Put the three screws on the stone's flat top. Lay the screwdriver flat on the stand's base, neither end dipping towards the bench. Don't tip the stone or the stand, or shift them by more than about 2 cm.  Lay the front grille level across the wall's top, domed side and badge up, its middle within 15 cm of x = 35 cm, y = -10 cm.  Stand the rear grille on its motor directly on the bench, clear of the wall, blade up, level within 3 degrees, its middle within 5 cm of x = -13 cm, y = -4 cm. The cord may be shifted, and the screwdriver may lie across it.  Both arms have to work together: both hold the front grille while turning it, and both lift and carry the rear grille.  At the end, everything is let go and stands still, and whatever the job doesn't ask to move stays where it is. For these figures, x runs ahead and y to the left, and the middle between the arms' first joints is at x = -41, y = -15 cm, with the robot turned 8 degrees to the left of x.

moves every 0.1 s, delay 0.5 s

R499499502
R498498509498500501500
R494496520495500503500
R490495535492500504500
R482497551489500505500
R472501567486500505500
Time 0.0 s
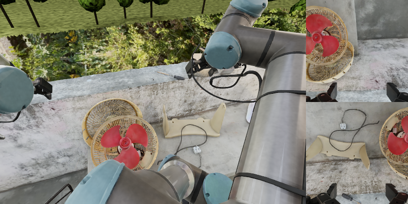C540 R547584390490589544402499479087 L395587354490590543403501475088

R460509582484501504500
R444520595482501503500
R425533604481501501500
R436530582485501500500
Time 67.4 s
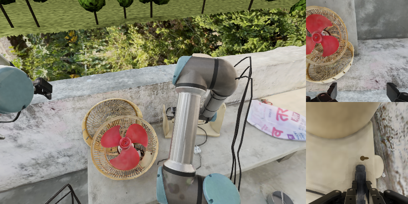C540 R552726454499598518496482598019 L395587354490590543403501475088

R500480496
R499463486501495500500
R498449477502490500500
R496440464503483500500
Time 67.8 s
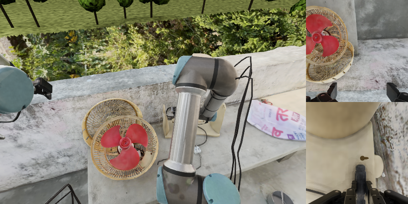C540 R552725454499598518496482598028 L395587354490590543403501475088

R495435455504477500500
R494434448504473501500
R493433444504470501500
R493434442505469501500
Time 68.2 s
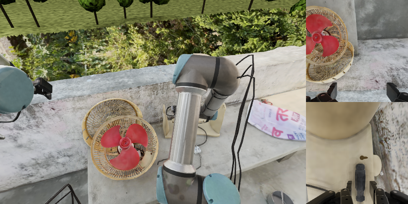C540 R552721453499598518495482598035 L395587354490590543403501475088

R492434442505468501500
R492434441505468500500
R492434441505468500500
R493442448504472500505
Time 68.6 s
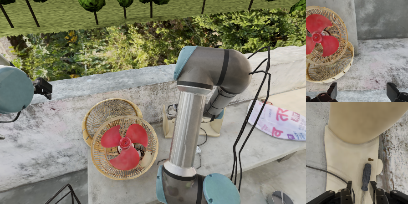C540 R551705444495598520479479595035 L395587354490590543403501475088

R494450454504476500505
R495466468503483501505
R497479479502490501505
R498489488501494501500
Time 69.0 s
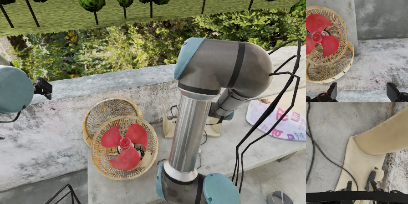C540 R550689430489597522455476586035 L395587354490590543403501475088

R499495494
R499498497
hold
hold
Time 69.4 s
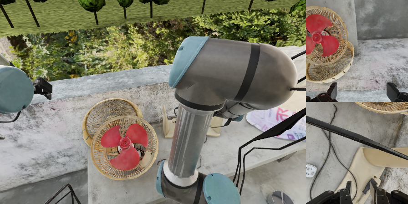C540 R549676419484596522438473574039 L395587354490590543403501475088

hold
hold
R498502499500499499500
R492504498500494499500
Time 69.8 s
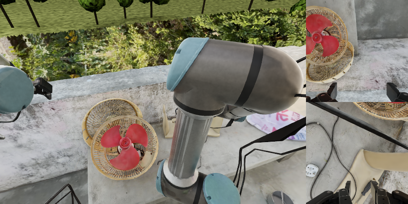C540 R549674417483596522436472571040 L395587354490590543403501475088

R482507495501486499500
R471510492502477499500
R459514488503468500500
R449517484504460500500
R442519479505454500500
R437520475506450500500
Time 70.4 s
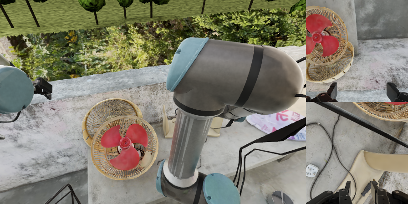C540 R548674416483596522434472570040 L395587354490590543403501475088

R435520472507448501500
R435520469508447502500
R438519468508449502500
R443517468508452502500
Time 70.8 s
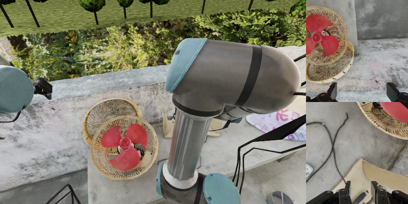C540 R540677413478596519419471552040 L395587354490590543403501475088

R450515471508458502500
R458512475507465502500
R469509481505474502500
R480506487503483502500
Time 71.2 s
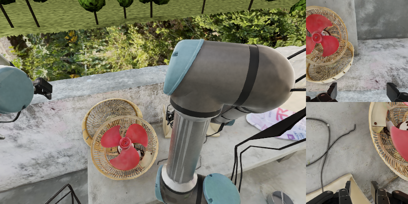C540 R525682406470595513406469512040 L395587354490590543403501475088

R488503492502490501500
R494502496501495501500
R497501498
R499501499
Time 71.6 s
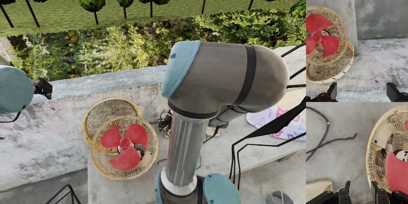C540 R513685399465593507409467476040 L395587354490590543403501475088

hold
hold
hold
L501505504
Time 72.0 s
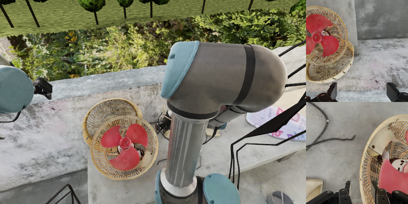C540 R509686396463593505412467465040 L395587354490590543403501475088

L505518514498501498500
L510539529496502496500
L515565544493503494500
L519593555491504491500
L522619559489505489500
L517599546491504491500
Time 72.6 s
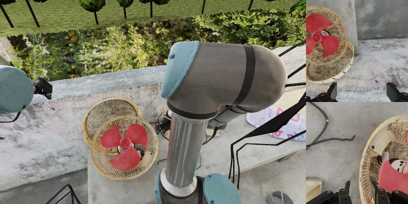C540 R509686396462592505413466465040 L395587354490590543403501475088

L517615540490505489500
L517627531489505488500
L513604521492504490500
L514617513491504488500
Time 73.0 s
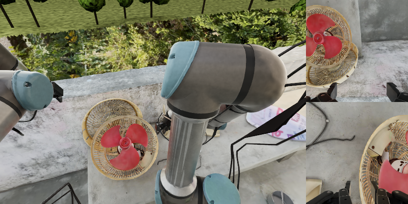C540 R509687396462592505413466465040 L398600364495592539403504477088

L515624501491504487500
L516631490490504485500
L513603488492503488500
L512597480492503488500
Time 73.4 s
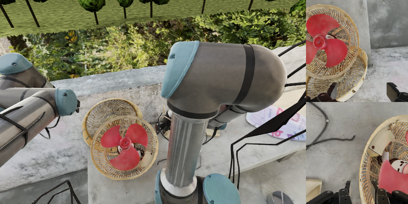C540 R509687396462592505413466465040 L402628375505595531403512481088

L512586475493502489500
L511576473494502490500
L509560476496501492500
L506540482497501495500
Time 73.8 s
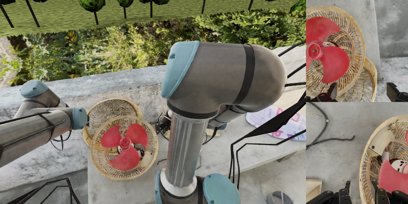C540 R509687396462592505413466465040 L405657377516596524404521483088

L504523489498501497500
L502512494
L501506497
L500503498
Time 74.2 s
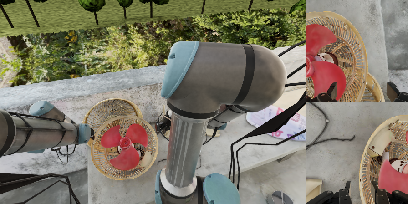C540 R509687396462592505413466465040 L408678372526595518406529483088

L500502499
hold
hold
hold
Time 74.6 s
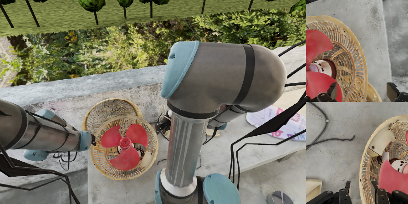C540 R509687396462592505413466465040 L410685369529594516407532483088

hold
hold
R499502500 L500502500501499500460
R497504500 L500504501501499499460
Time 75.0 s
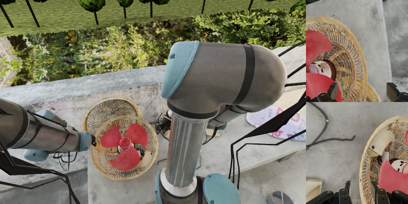C540 R509687396462592505413466465040 L410686369529594516407532484088

R495508501500500499500 L501509501501500499460
R494513501 L502513502
R494512500 L501512502501500499461
R494513500500500498500 L502514502501500499477
R494513500 L502514502501500499491
R494512499 L501513502500500499492
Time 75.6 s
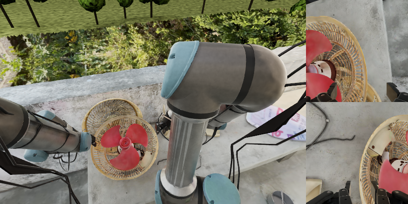C540 R509687396462592505413467465040 L410686369529594516407532484083

R494512499 L502513502
R495512499 L502513502
R495512499 L502512502
R496510499 L502510502
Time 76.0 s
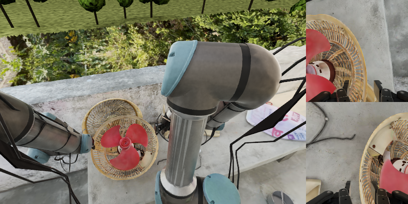C540 R508689397463593506412467465040 L410689369530594517407533484046

R496509499 L502509503
R496509499 L503508502501500499500
R497508499 L503508502
R497508499 L503507502
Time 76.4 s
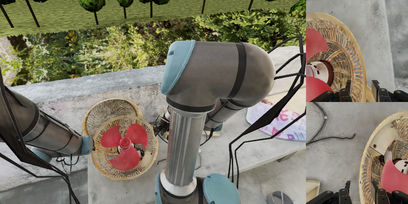C540 R506692397464593506412468465040 L410693370531594517407534484040

R497508499 L503507501
R497507499 L502507501
R497507499 L502506501
R498507499 L502506501
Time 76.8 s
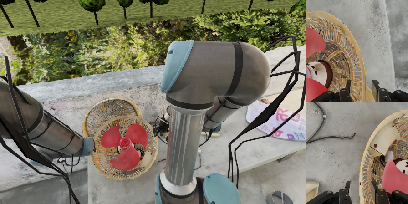C540 R505694397464593506412468465040 L411695370531593517407534484040

R498506499 L502505501
R498506499 L502505501
R498505499 L502504501
R498505499 L502504501
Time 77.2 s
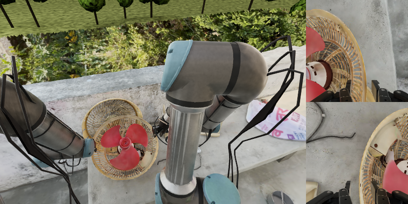C540 R505695397464593506412468465040 L411697370532593518408535484040

R498505499 L502504501
R498505499 L502504501
R498505499 L502504501
R499505499 L502504501
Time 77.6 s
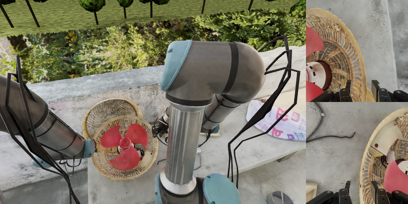C540 R504697397464593506412468465040 L412698371532593518408535484040

R499504499 L502504501
R499504499 L502504501
R498504499 L502503501
R499504499500500499460 L501502501500500500461
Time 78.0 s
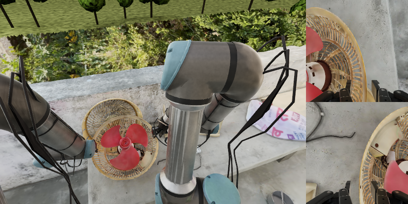C540 R504697397464593506412468465040 L412699371532593518408535484040

R499503499500500499460 L501501500500500501461
R499502499500500499460 L501501500500500501461
R499502499
R499502499500500500471 L500500500500500500470
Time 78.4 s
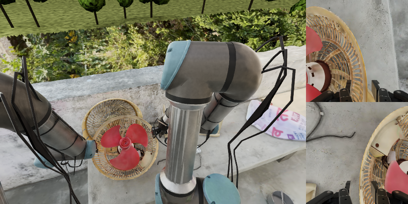C540 R504698397464593506412468465040 L412700371532593518408535484040

R500502499500500500486 L500500500500500500485
R501502499500500500488 L499501500500500500487
R501502499500500500488 L499501500500500500487
R501501499500500500488 L499501500500500500487
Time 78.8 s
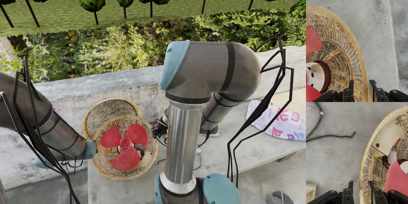C540 R503699397465593506412469465022 L413700371532593518407534484023

R501501499
hold
hold
hold
